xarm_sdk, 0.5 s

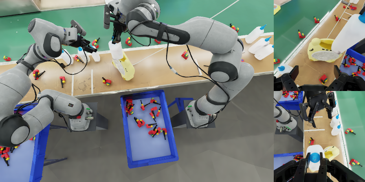R 334 146 486, -2 42 -91, 100 3 -1, 28. L 358 296 392, 25 -54 -81, -80 -59 15, 90. Camera -221 25 1179, 32 -1 -95, -3 -100 0
right.set_servo_cartesian([334.1, 145.7, 485.5, -179.5, -24.6, 91.3])
right.set_gripper_position(268)
left.set_servo_cartesian([357.7, 296.5, 392.2, 169.7, -34.9, -47.7])
left.set_gripper_position(850)

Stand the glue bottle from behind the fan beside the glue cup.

right.set_servo_cartesian([332.2, 143.8, 487.2, -179.7, -24.5, 91.4])
right.set_gripper_position(0)
left.set_servo_cartesian([321.6, 231.1, 417.2, 177.5, -48.3, -74.4])
left.set_gripper_position(847)
